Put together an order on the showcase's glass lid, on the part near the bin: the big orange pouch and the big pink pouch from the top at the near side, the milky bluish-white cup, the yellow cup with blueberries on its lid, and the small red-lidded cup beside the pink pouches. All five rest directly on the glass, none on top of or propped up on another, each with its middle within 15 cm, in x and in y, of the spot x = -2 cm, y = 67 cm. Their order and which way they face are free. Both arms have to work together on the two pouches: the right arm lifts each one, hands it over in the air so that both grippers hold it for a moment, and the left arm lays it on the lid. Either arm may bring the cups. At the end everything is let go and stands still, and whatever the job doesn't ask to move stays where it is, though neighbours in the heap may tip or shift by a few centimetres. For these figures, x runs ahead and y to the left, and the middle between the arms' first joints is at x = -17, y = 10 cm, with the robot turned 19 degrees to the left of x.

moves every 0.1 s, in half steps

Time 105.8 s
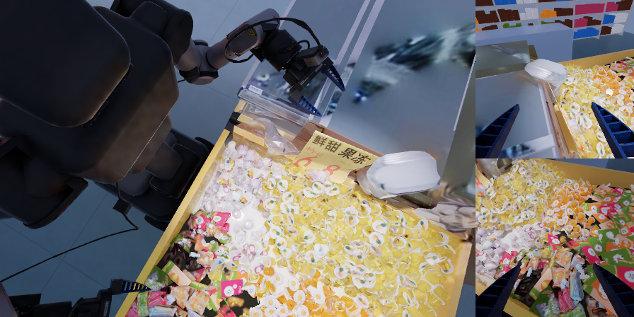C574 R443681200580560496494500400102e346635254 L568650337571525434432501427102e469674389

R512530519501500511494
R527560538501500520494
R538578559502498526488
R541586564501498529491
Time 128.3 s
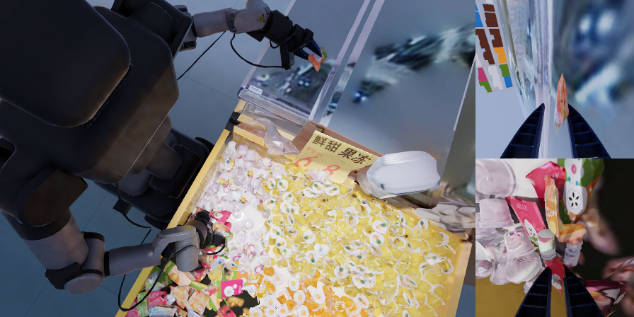C574 R466763265506594532451531418013e406665231 L578691409585549479453587513029e453662413

R486496499 L476498506
R477490499 L450496513
R469486493497500504489 L444488518
R465484489497500504491 L449476515
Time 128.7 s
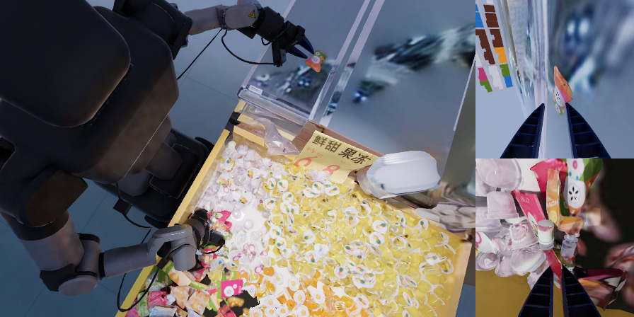C574 R464760267506594533451532419008e403664230 L569688411585549479453587513029e446660413

R468480487497500504492 L457458504497502499511
R475474486497500504494 L463448494496504500511
R486460491496496500495 L470444464496512500510
R494450497494494497495 L472446438494518501505
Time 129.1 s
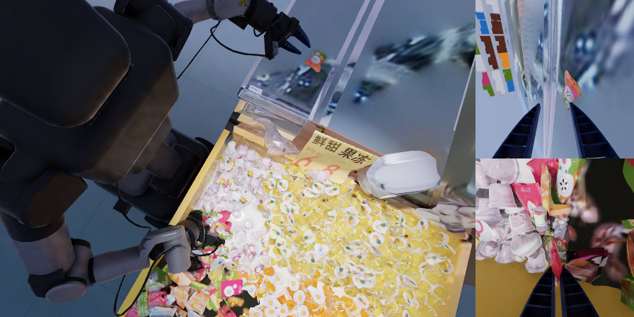C574 R460753264505595530452529417005e399661227 L562678405583548472454588512043e440656415

R504440495489488492495 L470462409489524501500
R514434493485484490496 L469476390487530500500
R531424490484480483496 L468486375482532500500
R541416488483478480496e518466461 L468488370482534500500
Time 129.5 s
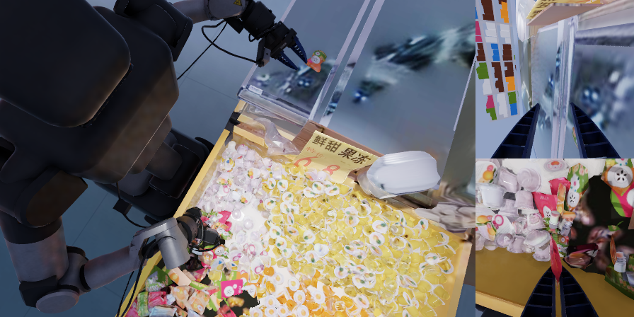C574 R464739262511597521464524410005e398657222 L556672382575544450457589513044e439656415

R553410481480476474496e524462456 L469486367482534500500
R560406477479474473496 L470484369482534500500
R569406484491484473496 L467486368484534499500
R576404490502490474496 L467486368484534499500
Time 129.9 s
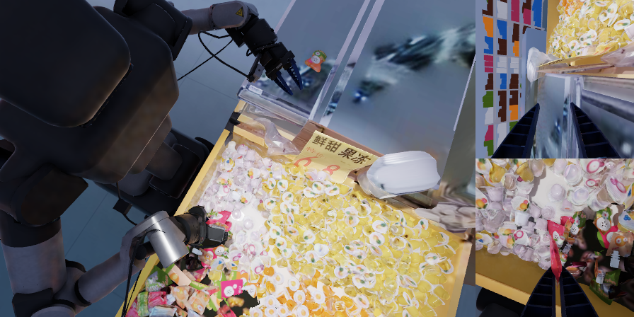C574 R476721259526595515481520404004e403651215 L549669356560536428460591512044e444660413

R583406499521502480496e523460467 L466484366482536500500
R592410508535514484496e525464474 L466482366482536500500
R600414506545524487496 L467482368482534500500e554536465
R600414518559528492496 L467484368482534500500e557536459
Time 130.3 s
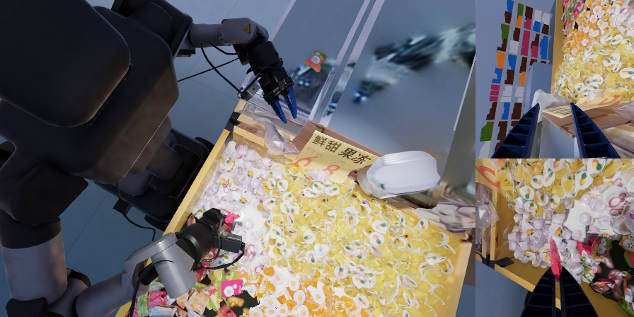C574 R494702263537584539474550417004e408646212 L542666328539526412462592511044e454666408

R603414520562532492496 L470484374484534499500
R604416522562532492496 L471484380484532499500
R603416525562530492496 L472484391484530499500
R601416524562530492496 L473486397487528500500
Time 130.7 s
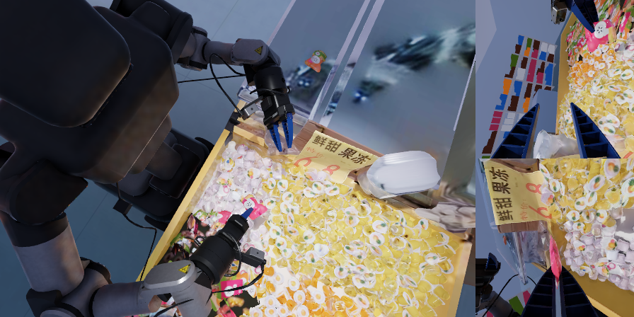C574 R515684269553558563463582456004e414652217 L536663305519516403465593509044e465670400

R596418524562528492496 L484492440492516502500
R592422524560526493496 L494496480
R582430522554524494496
R575434522547520495496
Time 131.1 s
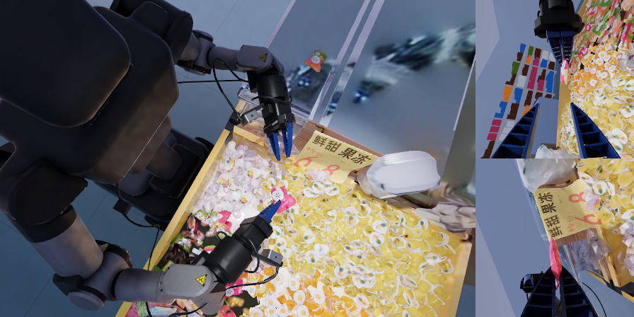C574 R534668274567527569462593500004e421659225 L535663300515514402464593508044e468672397

R541462513526512498496
R512486505508504498496
hold
hold
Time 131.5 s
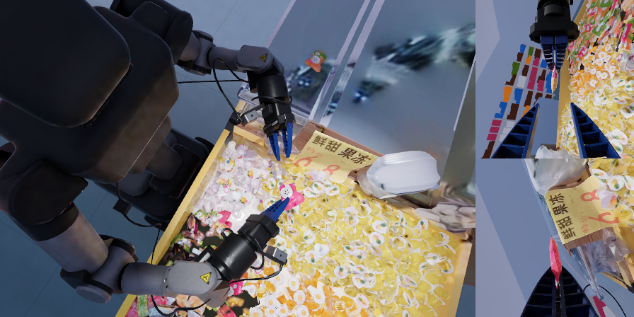C574 R537665275570522569463593508004e423661228 L535663300514514402464593508044e469672396

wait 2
L507504474503500496500
L513508448505502493500
L515506438503502494500
L515506442503502496500
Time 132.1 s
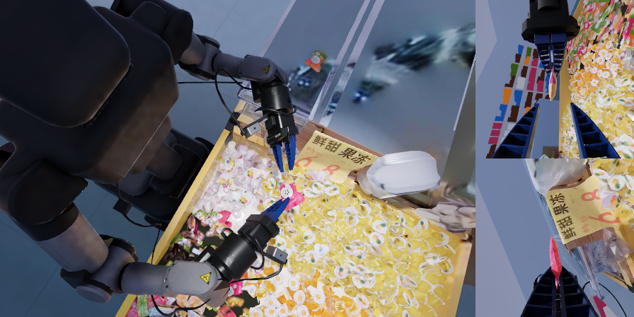C574 R537665275570521569463593508004e423661228 L538664290514516402468594511044e474673391

L511506447
L511504451501500497500
L508506455
L506506456
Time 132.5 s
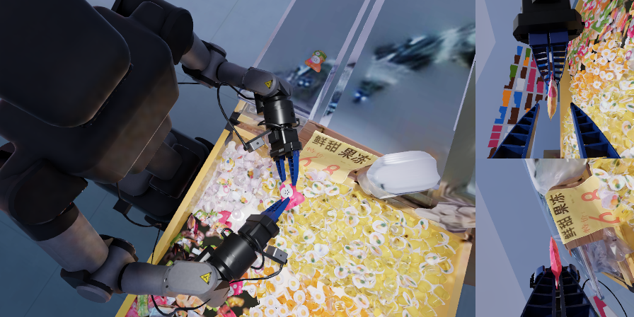C574 R537665275570521569464593508004e423661228 L539666280514517402469594512044e478674385

L502502474500500500460
L501498493500500500460
L503500501500500500471
L503502501500500500489
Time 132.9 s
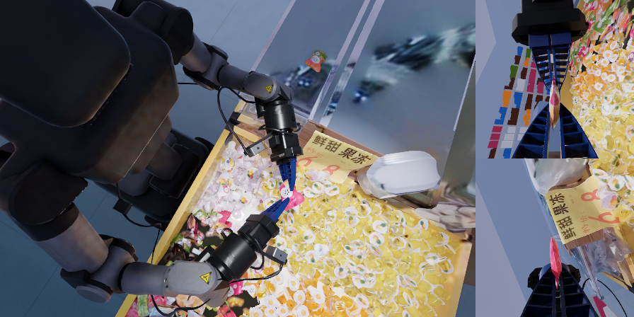C574 R537665275570521569463593508004e423661228 L539666278513517402469594512011e479674384

L503502501502500499489
L501502502502500499489
hold
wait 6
R499500498500500500540
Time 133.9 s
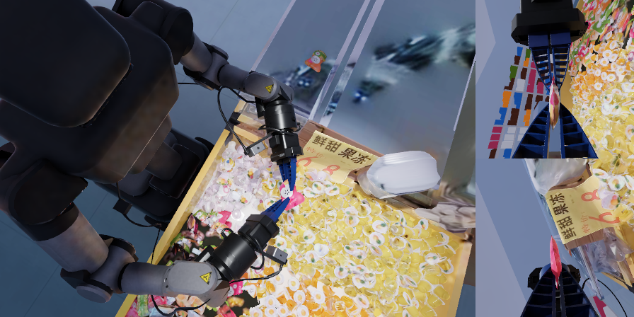C574 R537665275570521569464593508010e422661228 L540666278513517402470594513011e479674384

R499500498500500500540
R476498476496498500540 L497490529
R453494454494498501540 L493480556498498501490
R438500433483498498537 L498484578503492501490
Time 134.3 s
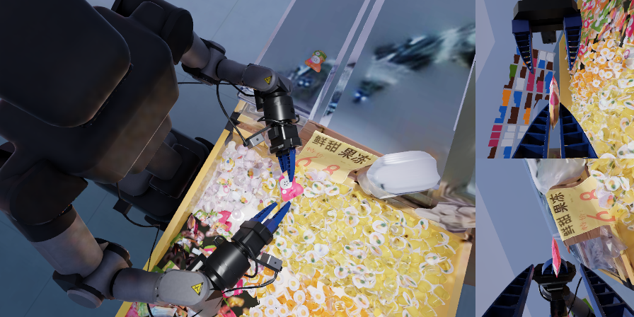C574 R531663269568523569464593504072e418659225 L539665286515518403469594513011e476673389

R428508432474496493522 L498490587504488500490
R421516426460492489507 L505496604506480499490
R414522423449490489500 L507504616510474502490
R412524418443490487500 L509508629514468501490
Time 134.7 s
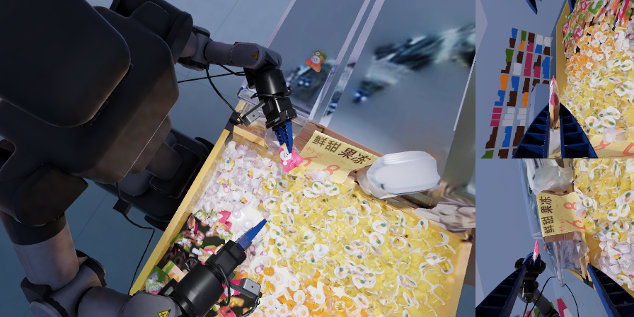C574 R514666255567537564474593473086e404653218 L540665309530525408466593514011e464669401

R409528417438488485500 L511508637513464500490
R407530418438488485500 L512508638513464500490
R405530419438488485500 L510508639514464501490
R404530417439488487500 L511508641513464500490
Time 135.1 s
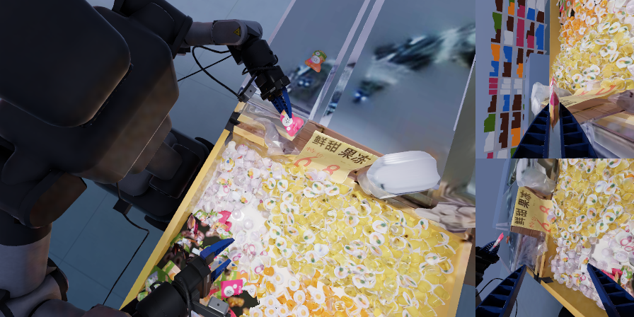C574 R495671238567555549491573432086e386645216 L542667338552534422463591515011e446663410

R403530418439488487500 L511508641513464500490
R404530417439488487500 L511508641514464501490
R403528418439490487500 L511506641515464499490
R407526422443490487500e412482560 L513506640513464500490
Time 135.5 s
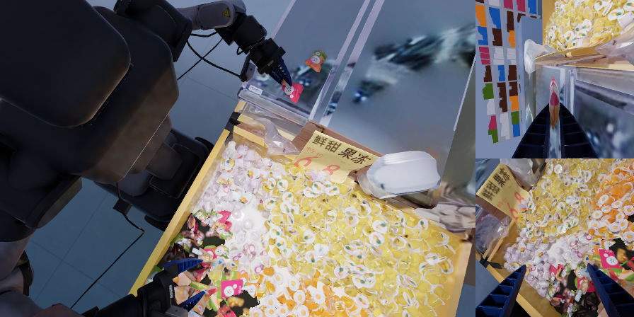C574 R477676221571565528506534406086e368641223 L545670367570542442459590515011e433657411

R410526428449492489500e423488568 L511508641513464500490
R419524432453494488500 L511508641513464500490
R427520439456494489500 L510508639513466500490
R456514464478498496500 L511514625513470500490
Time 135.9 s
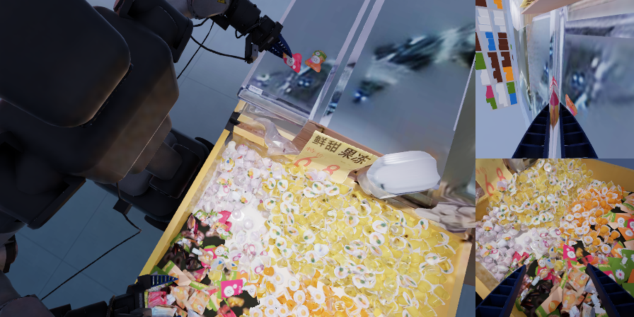C574 R462680208575565512515501401086e357641236 L547672396581547465455588514011e427653411

R484506490 L511522612511472499490
R496502497 L509536586506480499490
R497504499 L509546565503488501490
R497504499 L511552537
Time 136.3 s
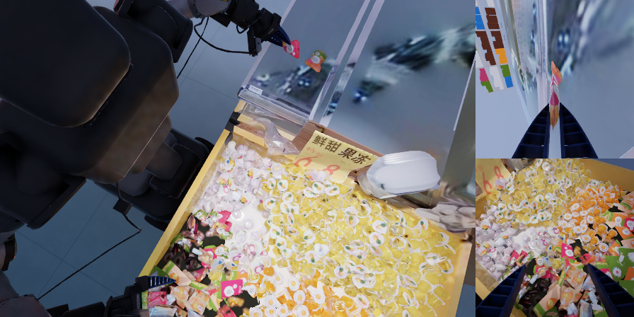C574 R461680208575565511514500401086e356641237 L549681414584550479452587514011e427654410

R497504499 L508554520
R497504499 L506548508
L505540502
L505518497496500497520e498498501
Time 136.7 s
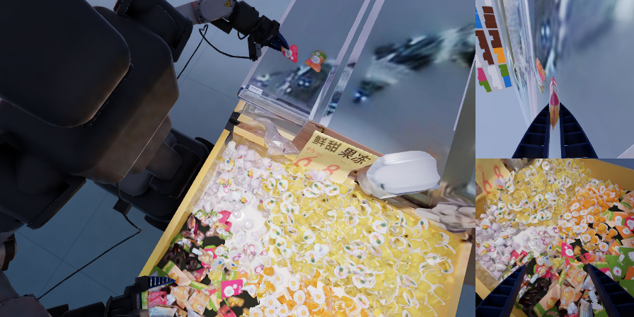C574 R461681208575565511514500401086e356641237 L550690416584549478453587513013e429657408

L503504496496500497520e496492505
L499500498500500500514
hold
L503498496
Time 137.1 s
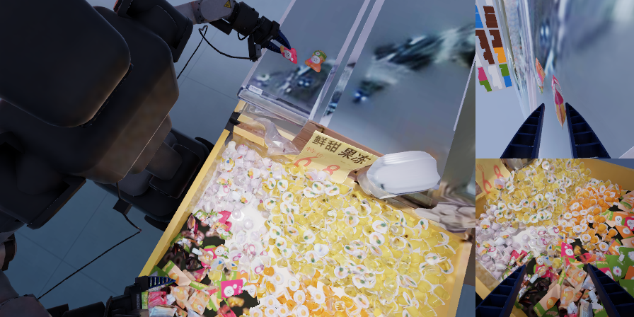C574 R461681208575565511514500401086e356641237 L550690416584549478453587513029e428656409

L503498496
L503498496
L503498496
hold
hold
